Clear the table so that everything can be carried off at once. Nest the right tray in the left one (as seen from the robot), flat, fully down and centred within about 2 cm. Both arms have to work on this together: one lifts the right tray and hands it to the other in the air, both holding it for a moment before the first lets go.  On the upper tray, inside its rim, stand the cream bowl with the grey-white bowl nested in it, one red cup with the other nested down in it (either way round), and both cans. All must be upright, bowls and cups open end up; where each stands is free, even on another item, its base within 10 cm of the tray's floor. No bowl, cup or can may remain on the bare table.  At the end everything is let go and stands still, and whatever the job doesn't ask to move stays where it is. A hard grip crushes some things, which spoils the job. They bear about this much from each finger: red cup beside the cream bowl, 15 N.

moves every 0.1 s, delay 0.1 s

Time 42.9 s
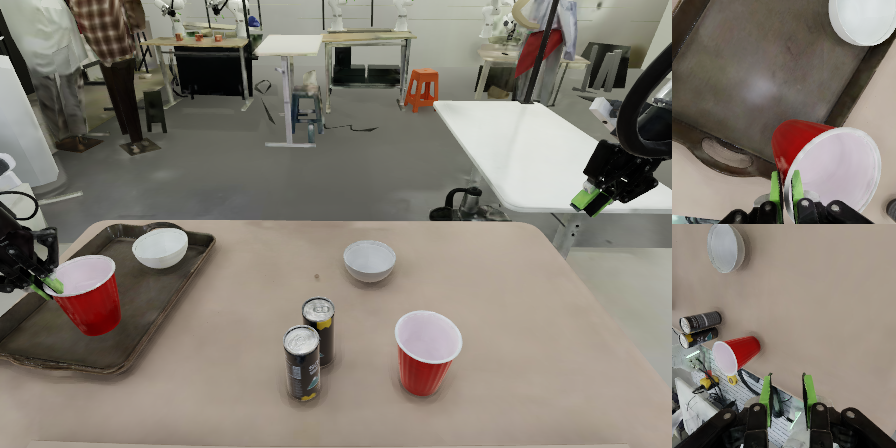C533 R602581386447584491583554514029e605508279 L391606361526595515583470548008e378517234

L494502498
L496501499
hold
hold
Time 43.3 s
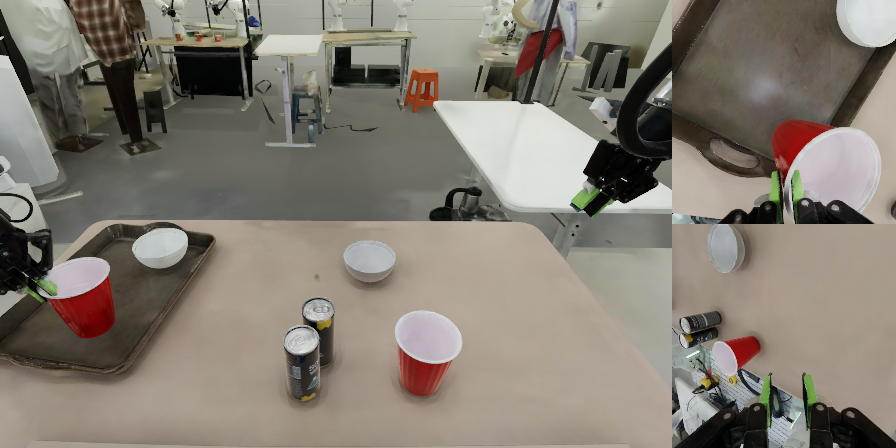C533 R602581386447584491583554514029e605508279 L389607361525596515583471548008e379517234

hold
L501509500
L502517500501501499500
L503522501
L503519502501500498500
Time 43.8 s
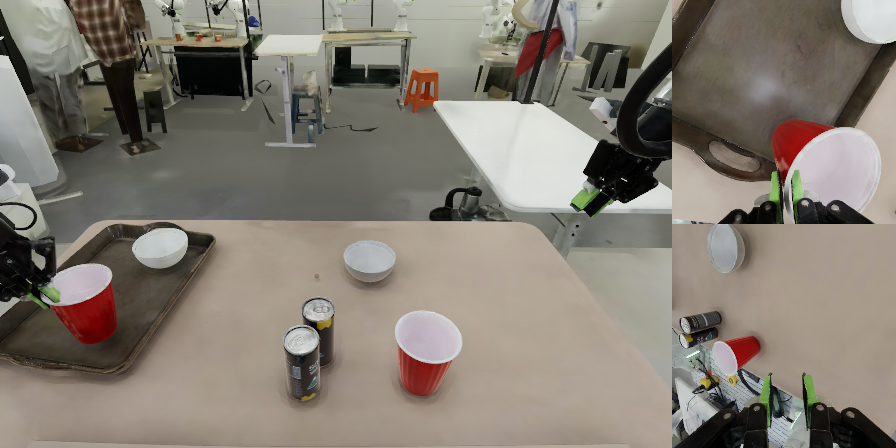C533 R602581386447584491583554514029e605508279 L389611361525596515583471548008e378517235

L502512502
L502509502501500498500
L502504501501500499520
L501502500501500499520
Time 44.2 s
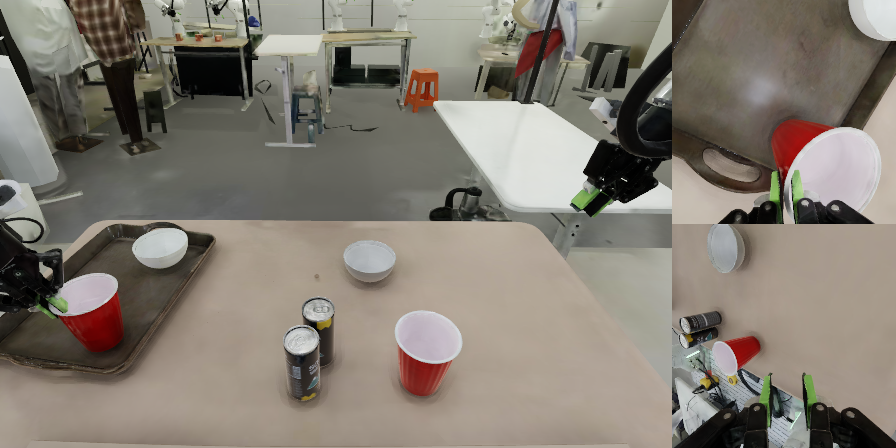C533 R602581386447584491583554514029e605508279 L390616361527595515583469547009e378516237

L501500501500500500517
L501500501500500500508
L498489499
L494479497
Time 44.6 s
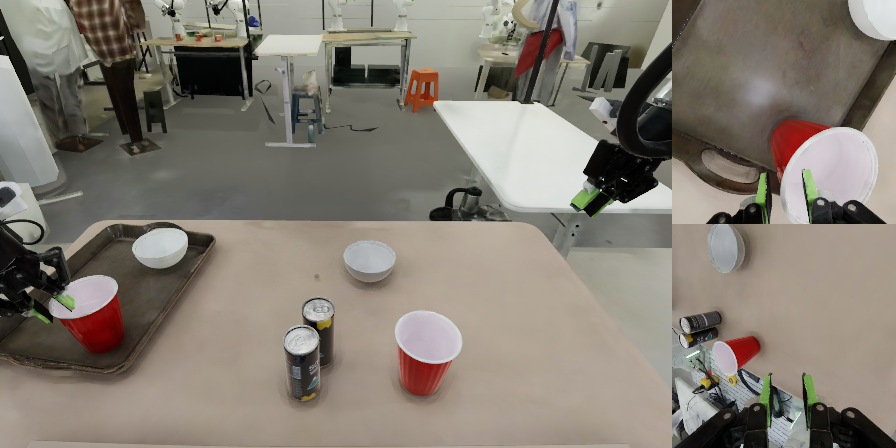C533 R602581386447584491583554514029e605508279 L390616361527595516583469547028e378516237

L500468494500501500540
L509468494499502501540
L524480497499503502540
L532492500498504503540
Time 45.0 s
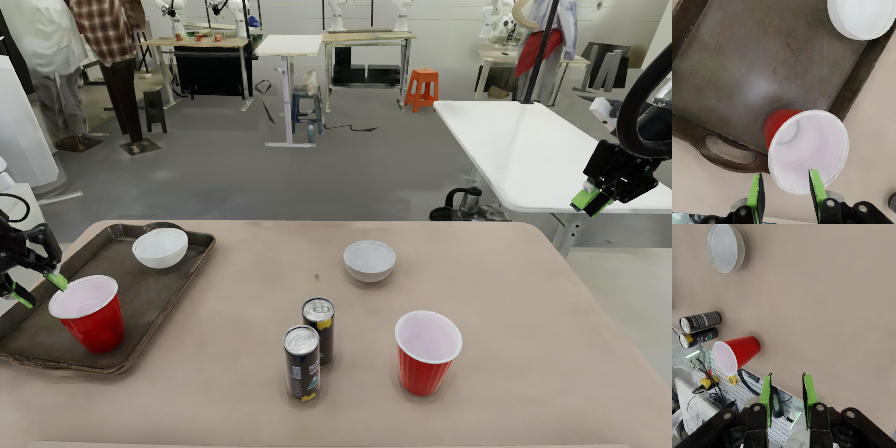C533 R602581386447584491583554514029e605508279 L392604359526595515584470545045e378519232

L536500500499504503535
L534499501499504503525
L533499501499504502516
L534500500499504502507
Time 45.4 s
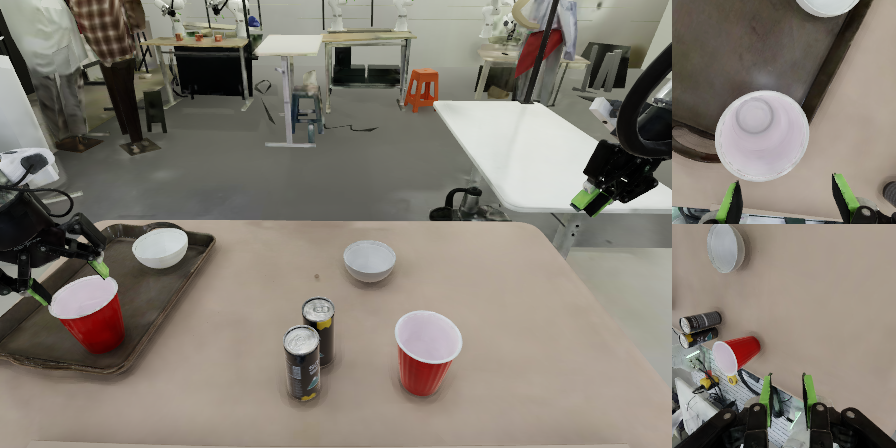C533 R602581386447584491583554514029e605508279 L406603359523597512588474540081e377518234

L535500500499504502500
L535499501499504502500
L534500501499504503500
L534500501499504503500
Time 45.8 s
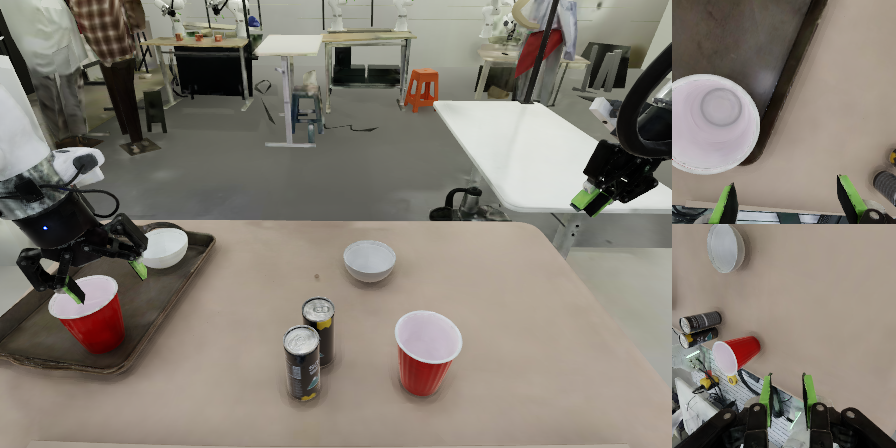C533 R602581386447584491583554514029e605508279 L420603359520598509591478534085e378515239

L535500501499504502500
L534500501499504502500
L535500501499505503500
L535500500499505503500
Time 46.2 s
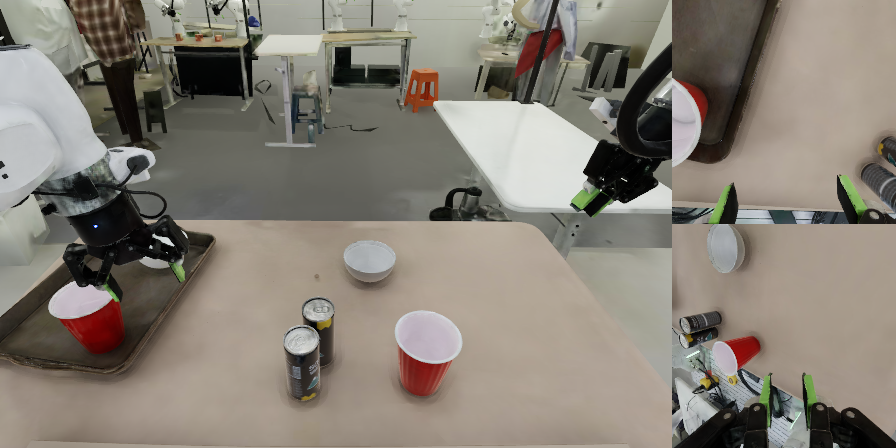C533 R602581386447584491583554514029e605508279 L434603359516598507594482528085e380512246

L535499501499504502500
L534500501499504502500
L535500501499504502500
L534500501499504503500
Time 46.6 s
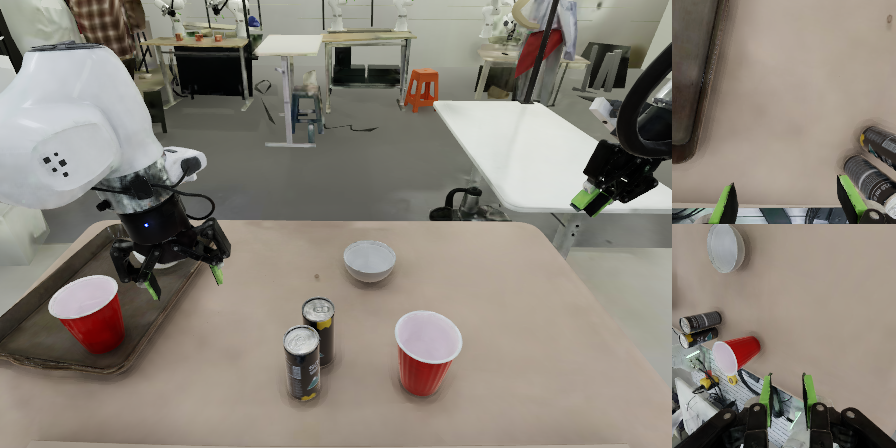C533 R602581386447584491583554514029e605508279 L448603359513599505597486521085e384509254

L533500501499504503500
L534500500499504503500
L534500500499504503500
L533500501499504503500
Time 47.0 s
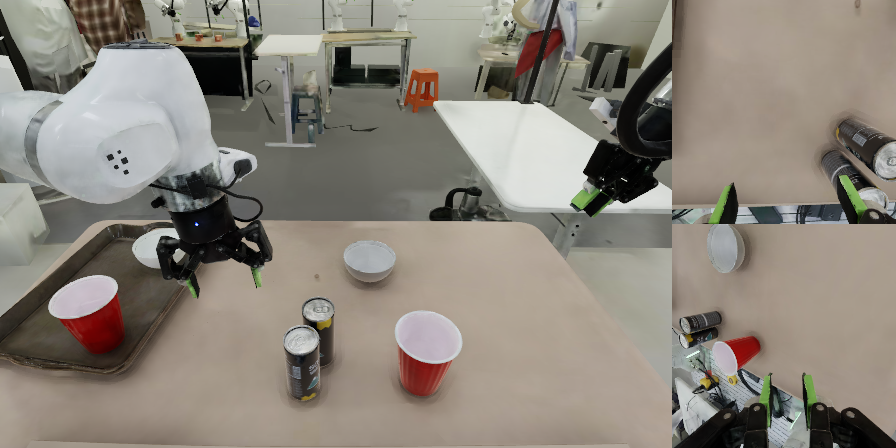C533 R602581386447584491583554514029e605508279 L463603359510599503598490515085e389507262

L533500501499504503500
L533501501499504503500
L533503500499504503500
L532504501499504503500
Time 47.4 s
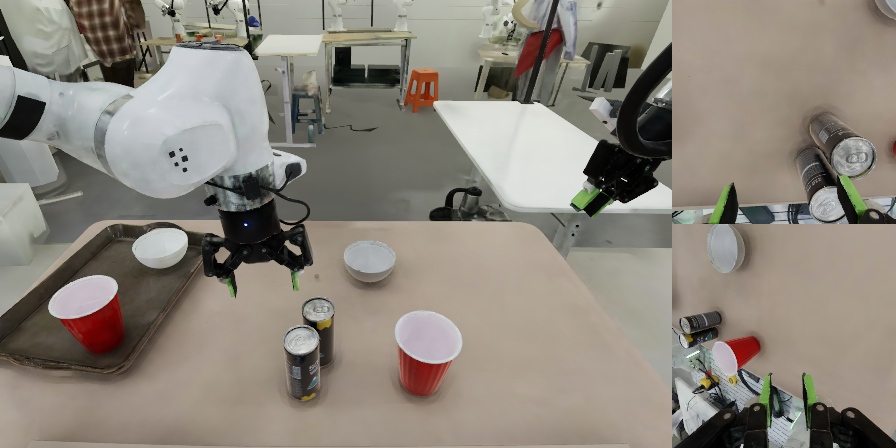C533 R602581386447584491583554514029e605508279 L477604359506600501599494509085e395506271

L519503501499502502500
L516504501500502502500
L514504500500503502500
L519506500500503502500
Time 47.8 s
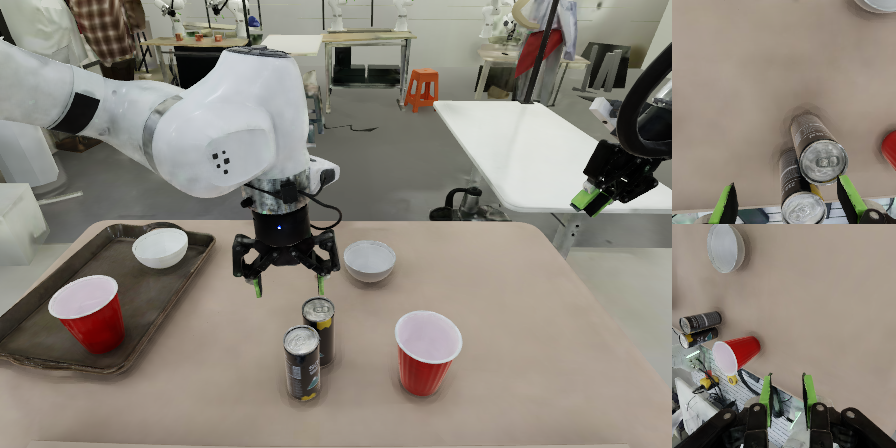C533 R602581386447584491583554514029e605508279 L485606359503600500600497504085e399507278

L514505501
L508504502500501501500
L507504500
L507505500
